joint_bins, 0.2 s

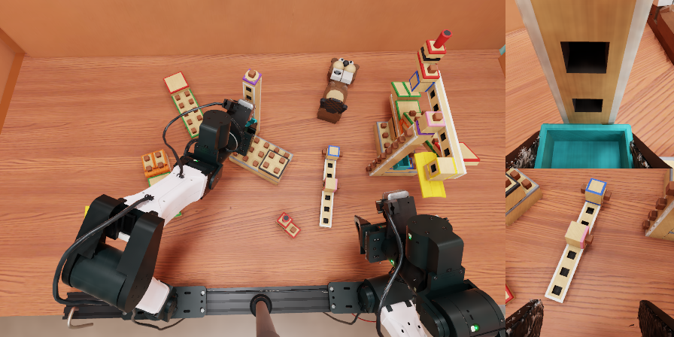R joints 12 24 39 -63 2 2, 163 -221 183, 67 10 -73, 15 -99 1, 57. L joints -23 101 51 20 6 4, 436 43 116, 75 -43 -50, -50 -86 -1, 51. Camera 60 34 796, 34 -1 -94, -3 -100 0

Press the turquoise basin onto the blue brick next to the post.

128 128 128 128 128 128 152 128 128 128 128 127 128 29
